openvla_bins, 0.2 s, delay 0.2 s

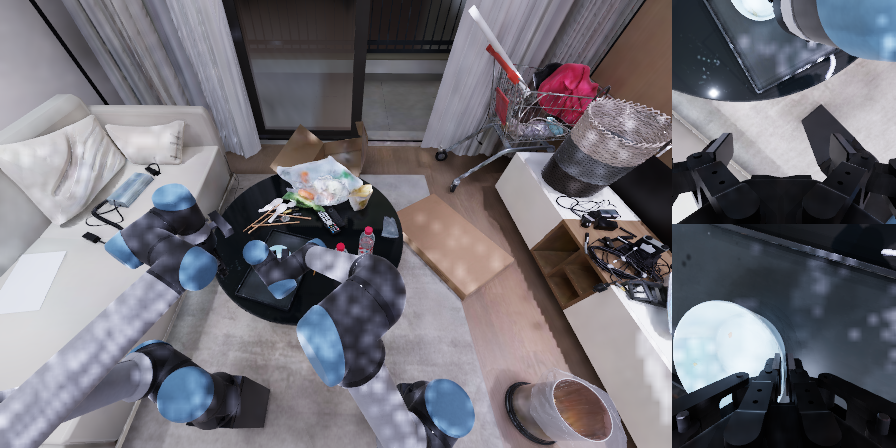R -249 187 1046, 0 35 94, 2 93 -35, 4. L -369 127 786, -1 66 76, 70 54 -46, 85. Camera 1000, -1 -62 -78

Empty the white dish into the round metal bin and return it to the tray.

128 129 129 128 128 128 1 128 128 128 128 128 128 255
